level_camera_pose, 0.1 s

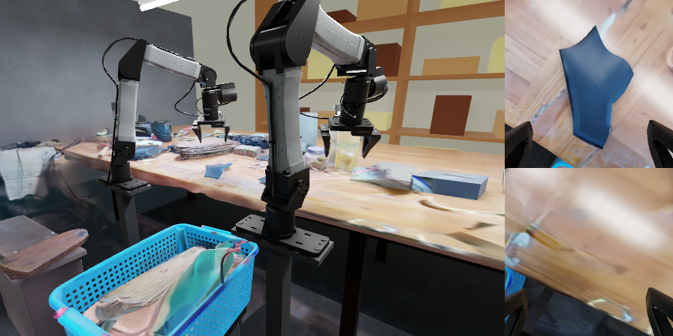R 253 163 718, 0 97 24, 100 2 -9, 97. L -159 183 1063, -1 97 26, 100 0 4, 97. Camera 316, 0 28 96, 100 1 0
R563541429500597524600502491097 L460546516499597526600500504097

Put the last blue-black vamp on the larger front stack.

R563540429501597524600501491098
